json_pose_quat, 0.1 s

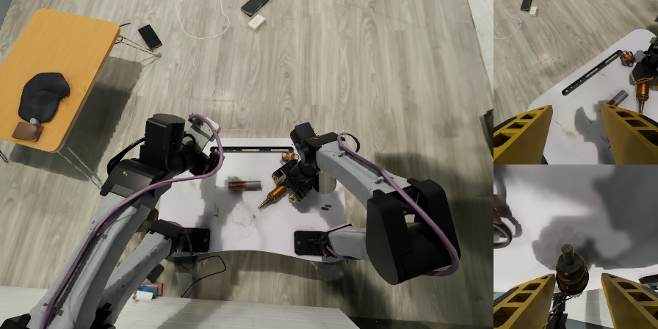R 162 -100 21, -29 33 -90, -76 -65 0, 58. L 242 124 164, 50 -34 -80, -56 -83 0, 65. Camera 55 5 717, 26 2 -97, 3 -100 -2
{"right": {"position": [0.162, -0.100, 0.021], "rotation": [0.093, -0.884, 0.407, 0.208], "gripper": 0.058}, "left": {"position": [0.242, 0.124, 0.164], "rotation": [0.095, 0.906, -0.276, 0.306], "gripper": 0.065}}

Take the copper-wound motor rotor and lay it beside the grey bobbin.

{"right": {"position": [0.161, -0.107, 0.063], "rotation": [0.088, -0.886, 0.407, 0.204]}, "left": {"rotation": [0.096, 0.906, -0.275, 0.306], "gripper": 0.066}}
